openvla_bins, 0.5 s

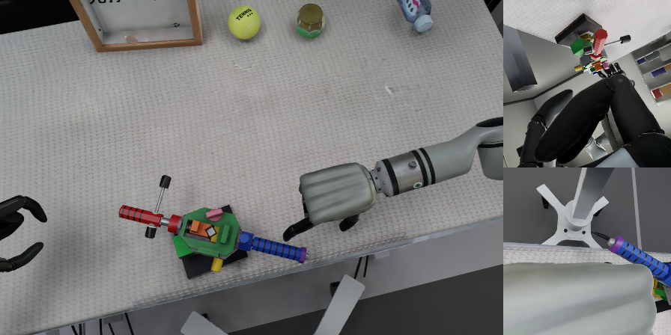R 108 105 705, -11 78 61, -94 13 -33, 95, tips -23 72 131, -31 155 135, -29 87 77, -41 86 60, -60 81 54. L -296 91 591, 89 12 45, 17 -98 -9, 31, tips 17 93 113, 42 118 138, 36 84 80, 49 85 63, 64 81 53. Camera 770, 0 -32 -95

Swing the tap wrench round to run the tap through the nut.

106 168 114 130 117 97 243 128 128 128 128 128 128 128 128 128 128 128 128 128 128 128 128 128 128 128 128 128 96 128 128 128 128 128 128 128 128 128 128 128 128 128 128 128
